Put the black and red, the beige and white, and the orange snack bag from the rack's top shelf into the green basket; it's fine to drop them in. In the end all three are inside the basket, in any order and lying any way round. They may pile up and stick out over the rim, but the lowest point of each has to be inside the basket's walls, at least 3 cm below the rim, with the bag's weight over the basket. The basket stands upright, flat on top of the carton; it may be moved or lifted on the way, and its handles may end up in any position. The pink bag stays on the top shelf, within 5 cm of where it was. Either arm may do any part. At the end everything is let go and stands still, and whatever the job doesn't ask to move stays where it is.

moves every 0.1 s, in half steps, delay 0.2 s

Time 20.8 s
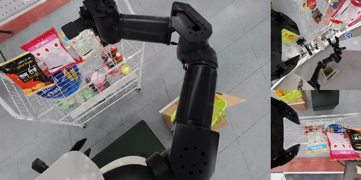C577 R450696362482596519445474579091e534619310 L449708241564497577542418461094e459680136

R436498525504484500500
R463500517502490499500
R471500514502494499500
R466500517502492499500
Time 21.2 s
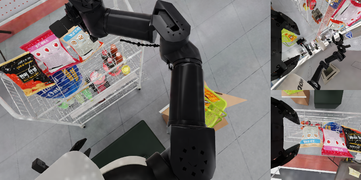C577 R438696366480596518437473573091e523619310 L449708241564497577542418461094e459680136

R464498514502490499500
R475498512502494499500
R481498511502496499500
R483500507502496499500
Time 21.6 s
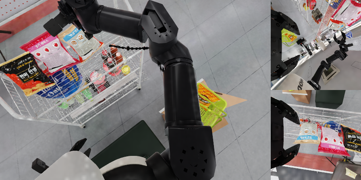C577 R432696368480596518433473569091e516619309 L449708241564497577542418461094e459680136

R485500506502496499500
R485500506
R485498506502496499500
R487498505
